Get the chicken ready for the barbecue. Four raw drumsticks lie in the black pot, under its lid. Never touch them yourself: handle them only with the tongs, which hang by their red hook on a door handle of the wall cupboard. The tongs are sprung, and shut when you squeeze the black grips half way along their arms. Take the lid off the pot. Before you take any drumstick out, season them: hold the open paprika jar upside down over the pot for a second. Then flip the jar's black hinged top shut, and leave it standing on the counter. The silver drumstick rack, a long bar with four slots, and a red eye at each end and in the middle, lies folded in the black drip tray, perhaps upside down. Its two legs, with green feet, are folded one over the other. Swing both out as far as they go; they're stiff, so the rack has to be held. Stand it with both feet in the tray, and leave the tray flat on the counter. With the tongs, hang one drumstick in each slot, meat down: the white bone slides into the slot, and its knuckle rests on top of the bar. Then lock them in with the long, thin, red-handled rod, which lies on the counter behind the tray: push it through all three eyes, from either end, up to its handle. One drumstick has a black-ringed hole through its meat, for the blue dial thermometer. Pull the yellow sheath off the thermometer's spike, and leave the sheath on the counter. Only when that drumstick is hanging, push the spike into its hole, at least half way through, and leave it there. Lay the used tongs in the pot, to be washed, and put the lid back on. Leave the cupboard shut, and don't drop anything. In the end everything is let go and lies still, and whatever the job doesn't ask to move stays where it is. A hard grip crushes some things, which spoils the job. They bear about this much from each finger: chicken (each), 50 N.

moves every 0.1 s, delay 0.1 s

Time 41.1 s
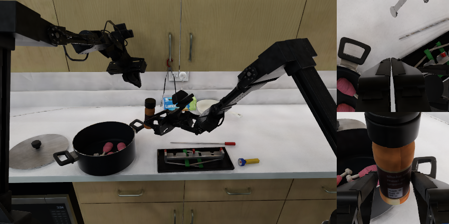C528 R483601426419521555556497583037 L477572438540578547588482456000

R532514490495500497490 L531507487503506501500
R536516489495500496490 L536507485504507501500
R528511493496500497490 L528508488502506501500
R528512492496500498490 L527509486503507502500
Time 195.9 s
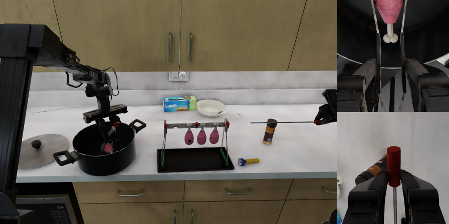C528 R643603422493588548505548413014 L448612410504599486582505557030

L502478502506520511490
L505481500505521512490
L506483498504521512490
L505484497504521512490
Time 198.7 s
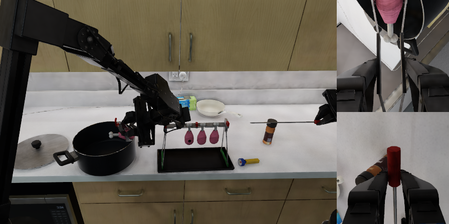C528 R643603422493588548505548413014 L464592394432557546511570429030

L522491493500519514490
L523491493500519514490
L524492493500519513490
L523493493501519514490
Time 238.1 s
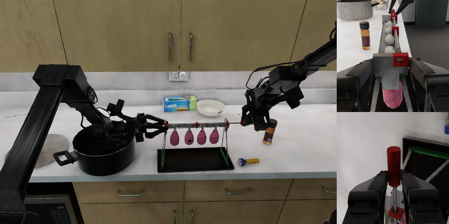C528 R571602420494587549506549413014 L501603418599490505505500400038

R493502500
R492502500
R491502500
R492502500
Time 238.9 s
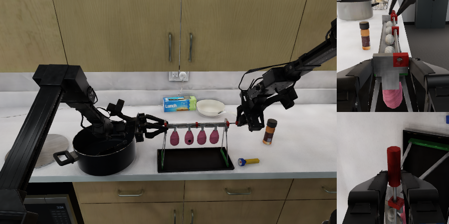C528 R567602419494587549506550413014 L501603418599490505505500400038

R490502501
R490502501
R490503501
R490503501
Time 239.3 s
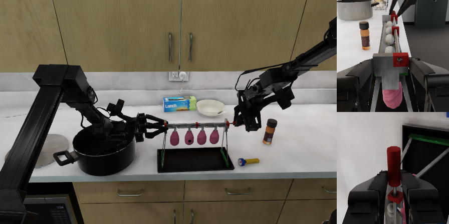C528 R564602419494587549505550413014 L501603418599490504505500400038

R491502502
R490503502
R489502502
R490503502
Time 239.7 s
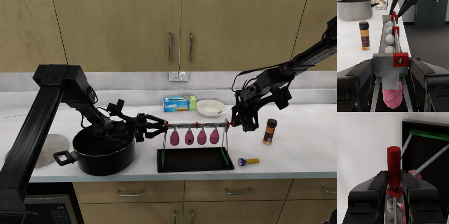C528 R561602419494587549505550413014 L501603418599490504504500400038

R490503503
R490503503
R489503503
R487503502
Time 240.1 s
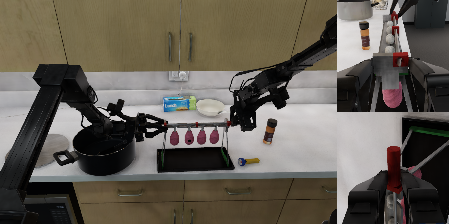C528 R560602418494587549505550413014 L501603418599490505505500400038

R488503502
R489504502
R489504501
R489504501
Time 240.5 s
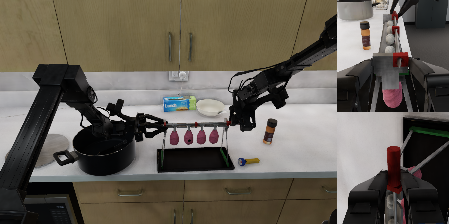C528 R560602419495587550505550413013 L501603418599490505505500400038

R489504501
R489504501
R489503501
R490503501 L502500499
R490504501
R496502500
R501501499
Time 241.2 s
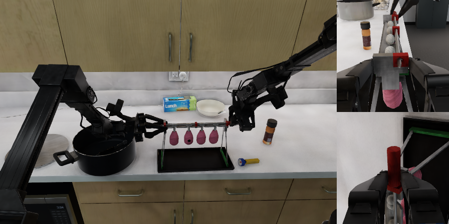C528 R559602419495587549505550413013 L501603419599490505505500400038

hold
hold
R501501499500499500527
R500501499500499500527
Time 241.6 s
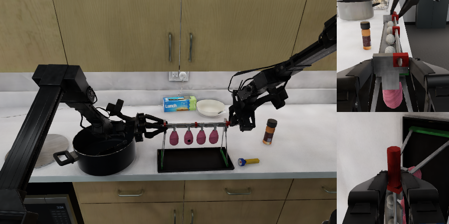C528 R559602419494587549505549413014 L501603418599490505505500400038

R501501499500500500521
R502502499
R504501500 L497500501
R504502499 L497500501
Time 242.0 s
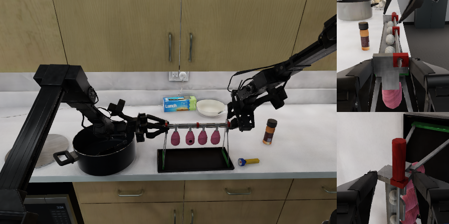C528 R558602419493587549506550413039 L502603418599490504504500400038

R503501499 L497500501
R503501499 L497500501500500500521
R503501500 L497500501500500500521
L497500502500500500514
L497501501
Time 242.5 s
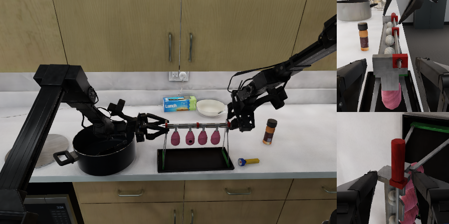C528 R559602419493587549506550413039 L502602418599490504504500400057

L497501501
L498502501
L498502501
R504487493499500499500 L498502501
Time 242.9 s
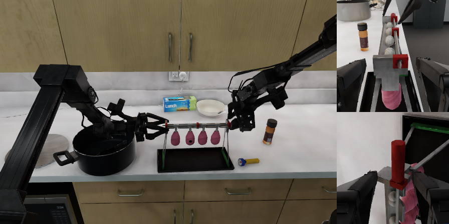C528 R559602419493587549506550413039 L502602418599490503503500400058

R506475485
R507470484499499498500
R519480490498499496500 L485502501499499501500
R530490495495499493500 L470503503498498501500
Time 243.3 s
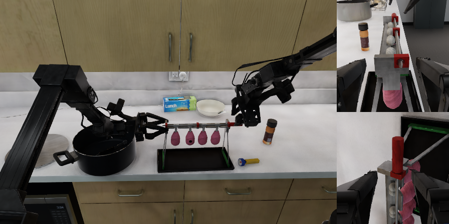C528 R561595415495588548508548413039 L501602418599490503504500400058

R536496498494499492500 L460504504498497502500
R536502508493499494500 L458502507495494505500
R533509517492499496500 L461499510493493507500
R529516519491500497500 L467496511493493508500
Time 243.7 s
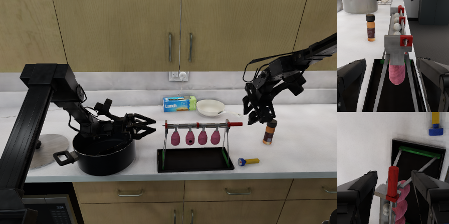C528 R573595415502591540513540409039 L488604420599494509509496400058

R523523520490501500500 L469497510493493508500
R517528522490500502500 L468498509492492509500
R515531522490500503500 L468497509492492509500
R512533519490500504500 L467498508492492509500
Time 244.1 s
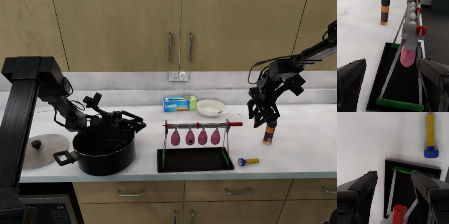C528 R582603421503596528514528405039 L476603424598505518519487403058

R509536516490499505500 L467500506491492509500
R507536513491499506500 L469500506492492509500
R508536505490497507500 L468500505491492509500
R508537497489495507500 L466500505490491510500
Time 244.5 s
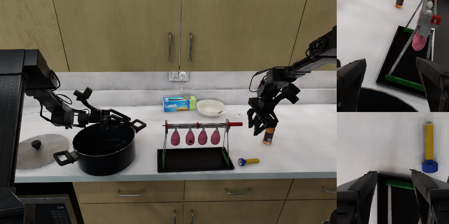C528 R585617426498599515515516402039 L464603427595518526530479407058

R506529495491496506500 L471500504492493508500
R506520484491495505500 L469501504491492509500
R506513474491493504500 L466502504489491511500
R505508478493494503500 L474499504493493508500
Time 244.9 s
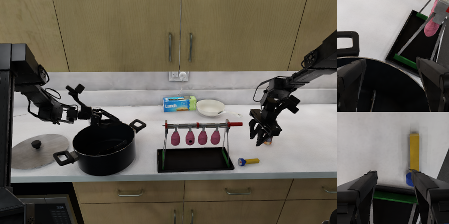C528 R588626422491600502521504402039 L453604428589532532541470414058

R501518485496498502500 L470499504493492509500
R497528491497499501500 L466501504491490510500
R497523494 L474499504494493508500
R497512497 L471499505494492509500
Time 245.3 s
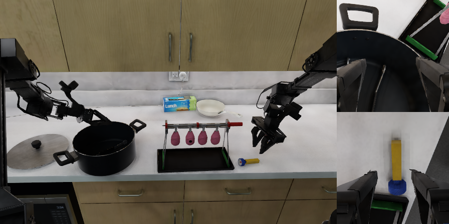C528 R590631417490599497524500403039 L444606429583543535552465422058

R498504499 L466500506492490510500
R497503498 L474498506495493508500
R497501499 L469498506495492509505
R498501499 L465499507493490510505
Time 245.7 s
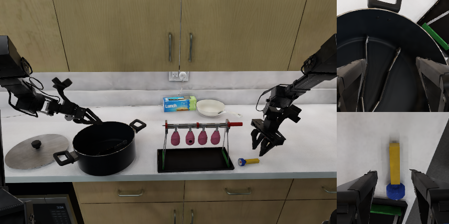C528 R590634416490599496525499403039 L433607429574556538564462433059

R498501499 L472497506495492509500
R498501499 L469497507496491509500
R498501499 L465497508495489510500
L471497507496491509500
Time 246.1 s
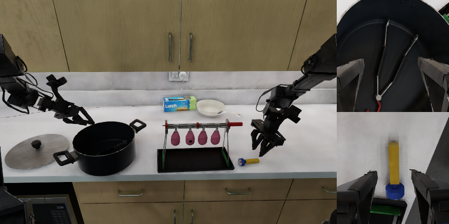C528 R589634416489599496525499403039 L422608431563566540574462445062

L467496507496491509500
L462497508496489511500
L468497507497491509500
L466499506497490509500
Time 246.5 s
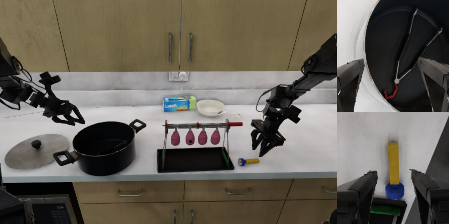C528 R589634416489599496525499403039 L411609432551576541584466458062

L463499507496489510500
L466500507497490509500
L463502506497490509505
L460506505496488510505
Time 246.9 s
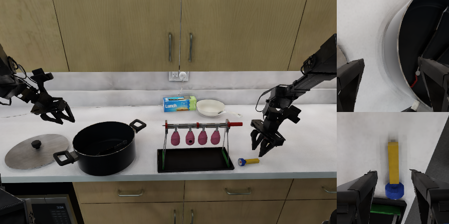C528 R589634416489599496525499403039 L400608433538582543592473471063

L464507504496489509500
L463508503496490509500
L460510503496489509500
L461510503496490509500
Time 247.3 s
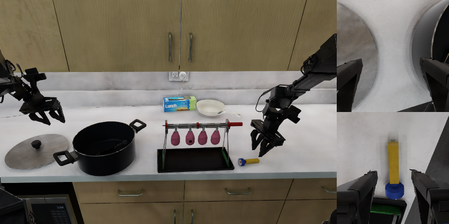C528 R589634416489599496525499403039 L388610434524588542597481485066

L459511500496489509500
L458512499496489509500
L459513499496489509500
L460515497496490508500
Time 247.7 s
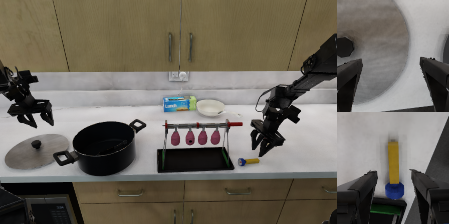C528 R589634416489599496525499403039 L374613433510592538599490500066

L464515497497492507500
L470515498497494507500
L473512498498494506500
L484508500499497504500
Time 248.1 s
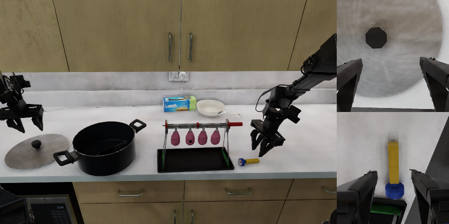C528 R589634416489599496525499403039 L364618431500594534599496510066

L491509503
L494511504
L495512505
L495511504500499501500
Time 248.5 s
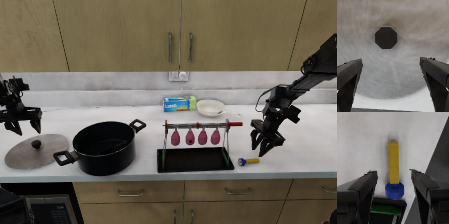C528 R589634416489599496525499403039 L361621431497594533599499512066

L495510504
L496509504
L496509504
L497508504
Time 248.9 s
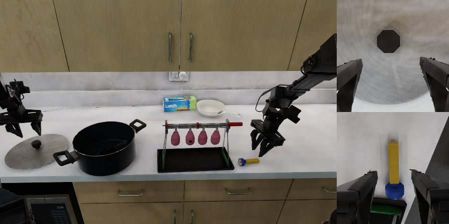C528 R589634416489599496525499403039 L360624432497595532599499513066

L497505503
L498503502
L498502502
L498501502
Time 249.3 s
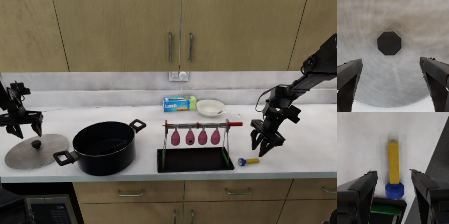C528 R589634416489599496525499403039 L359626433497595532599499513066

L498501502
L498501502
L498501502
hold
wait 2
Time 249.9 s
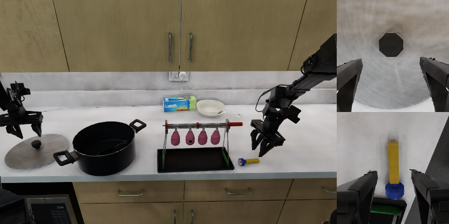C528 R589634416489599496525499403039 L359626433496594533599500513066

hold
R497509499 L500508503
R494518499 L500517505
R495515499 L501514504
R495513499500499500493 L502514504500500501493
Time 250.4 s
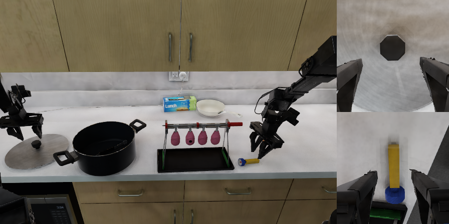C528 R588638416490599496525499403039 L358629434496594533599500513066

R497512499500500500493 L502514505500500501493
R497512499500500500495 L502515505500500500495
R498508499 L504510505
R498507499500500501495 L504507504500500500495
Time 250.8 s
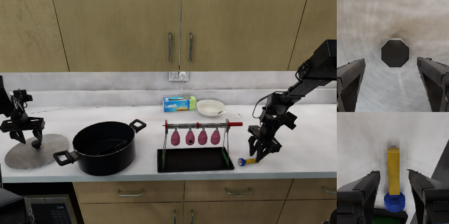C528 R588642416490599496526499403033 L358634435495594533599501514060

R498507499500500501495 L503506504
R498507499 L502508504
R499506500 L503509504
R499506499 L503508504
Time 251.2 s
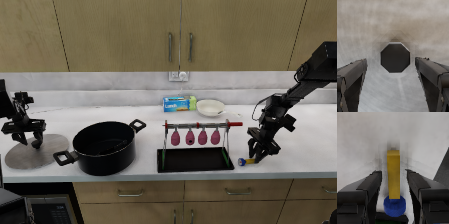C528 R587644416489599497525499403029 L358636435495594533599501515055

R499506500 L503507504
R499504500 L503503503
R499502501 L503501502
L503500501
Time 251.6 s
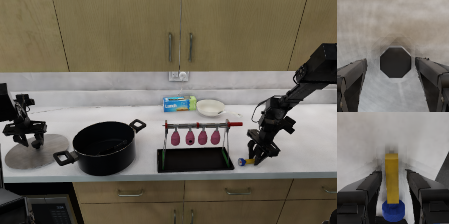C528 R587646415489599496525499403029 L357639436494594533599501515055

L504500502
R499499502 L504500502
R500499502 L504500502
R499499502 L502501500
R500499502
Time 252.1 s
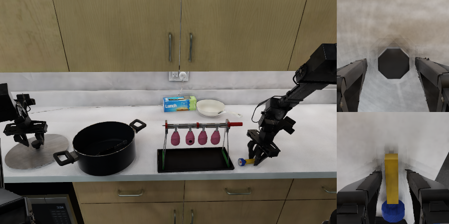C528 R587646415489599496525499403029 L358639436495594533599501514055

R499499502
hold
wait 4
R501500499500500500472 L500500500500500500460
R501500499500500500472 L501500501500500500460
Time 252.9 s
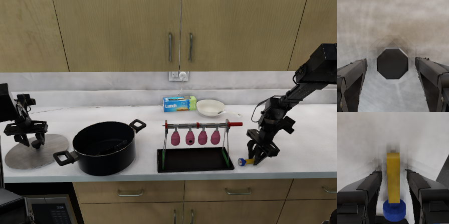C528 R587646415489599496526499403022 L358639436495594533599501514048

R501499500500500500486 L500500500500500500460
R500499500500500500487 L500500500500500500467
R500500499499500500487 L500500500500500500467
R500500500500500500487 L500500500500500500467
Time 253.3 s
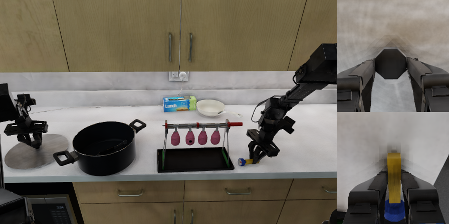C528 R587646415489599496526499403013 L358639437495594533599501514034

R501483499 L503478499
R501466499 L506456499
R504453487503499500490 L512437499
R508450476506497500490 L516422503503501502490
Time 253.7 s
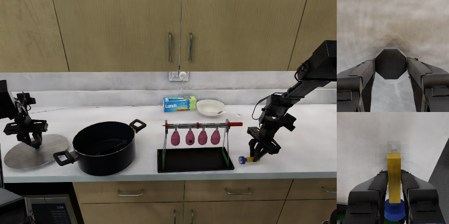C528 R586640414489599496526499404013 L360635435496595530599499514034

R503453465508494500490 L523423503503501502490
R498456460508493500490 L529430501503501502490
R486465465506492500490 L532448499
R477472472504492500490 L533459498
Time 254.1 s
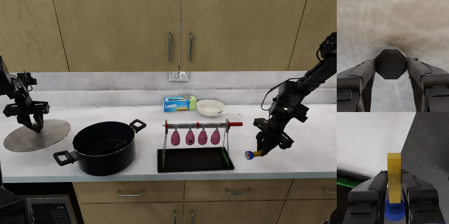C528 R586625403489599503535507406013 L368615435496595531599500514034

R471478477502491500490 L530468497
R465482483501490500490 L533475496
R462485488500490500490 L536479497
R461487490499490500490 L538482496
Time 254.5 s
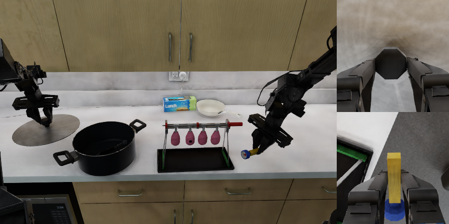C528 R576617396488599505545510411014 L380609433496595530599500514034

R460488492498490499490 L541485496
R460490494498491499490 L541486496
R460490498499491498490 L541487495
R474491501500494499490 L526488497
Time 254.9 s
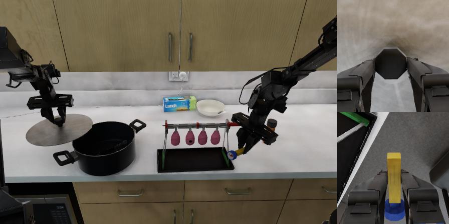C528 R562614393489599501556507417014 L395608432495595531599500514034

R473491503500495498490 L526488497
R470491504500495497490 L529489496
R461491504499492496490 L537489495
R471496501499494497490 L529489498
